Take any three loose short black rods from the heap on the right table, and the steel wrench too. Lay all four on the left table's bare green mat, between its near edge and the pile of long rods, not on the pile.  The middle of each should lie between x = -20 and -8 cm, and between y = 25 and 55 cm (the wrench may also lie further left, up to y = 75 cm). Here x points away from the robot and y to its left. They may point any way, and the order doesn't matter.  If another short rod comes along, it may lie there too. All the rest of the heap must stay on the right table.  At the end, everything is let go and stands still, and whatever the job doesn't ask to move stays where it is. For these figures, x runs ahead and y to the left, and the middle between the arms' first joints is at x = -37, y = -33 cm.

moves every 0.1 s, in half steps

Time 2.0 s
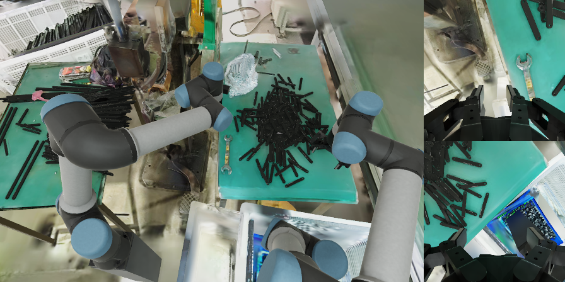C557 R602700358500600497568498427085 L504731425500600499594499466033

L694582590500474500500
L692582589500476502500
L669574576500480502500
L646566565500484502500
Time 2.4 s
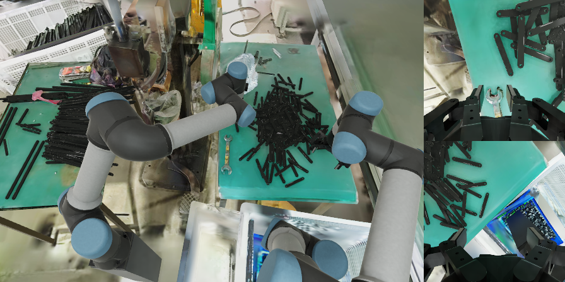C557 R602700358500600497568498427085 L527740436501600500597499476033

L609552547500490502500
L580542535
L549530521
L529520510
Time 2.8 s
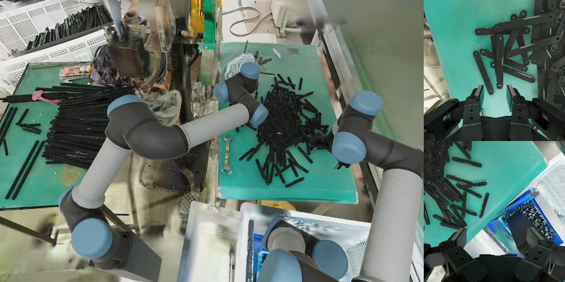C557 R602700358500600497568498427085 L538744441500600500598500479033

L514514503
L508510500
L504508498
L502508498
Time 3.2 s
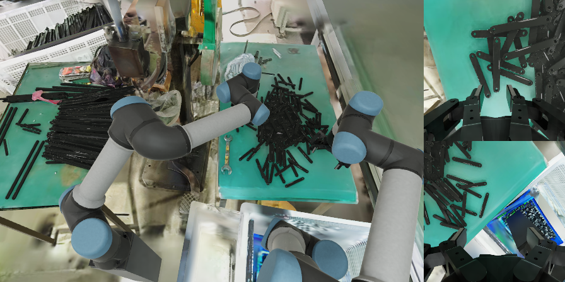C557 R602700358500600497568498427085 L539745441500600500598500479033

L500506498
hold
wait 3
L502512506
L505526514
